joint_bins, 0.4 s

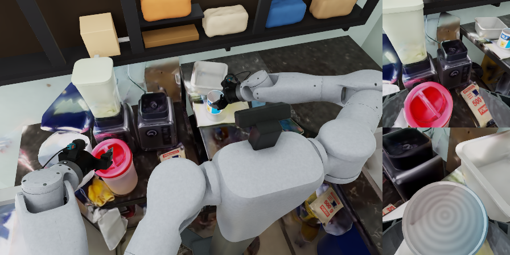R joints -12 -36 -12 -104 86 25 -11, 492 -70 313, 52 48 -71, 68 -74 0, 73. L joints -3 54 5 -127 -63 23 -45, 259 395 470, 76 -34 -56, -41 -91 -1, 83. Camera -216 222 1168, 56 -15 -81, -25 -97 0

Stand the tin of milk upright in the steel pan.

132 130 130 124 132 133 127 185 128 128 128 128 128 128 128 255
